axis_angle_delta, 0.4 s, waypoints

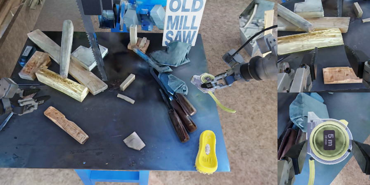R 681 -146 88, 36 49 -79, 65 -74 -16, 65. L 607 399 112, 68 -47 -56, -57 -82 -1, 43. Camera 177 88 710, 59 1 -81, 1 -100 0

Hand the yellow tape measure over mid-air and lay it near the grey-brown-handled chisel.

right position: -3.5 2.8 5.1; rotation: 0.89 0.46 0.00 18.2; gripper: 2.4
left position: -1.4 -9.8 3.1; rotation: -0.38 -0.71 -0.60 14.4; gripper: 4.3
